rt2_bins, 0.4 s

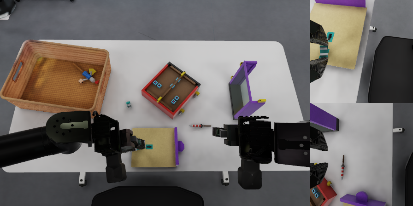R 354 -242 157, 34 1 -94, -4 100 0, 25. L 311 47 41, 4 -33 -94, -17 93 -33, 25. Camera 146 -6 872, 39 -1 -92, 2 -100 2

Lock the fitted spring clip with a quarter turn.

0 128 128 128 128 128 128 187 129 128 135 140 148 119 255
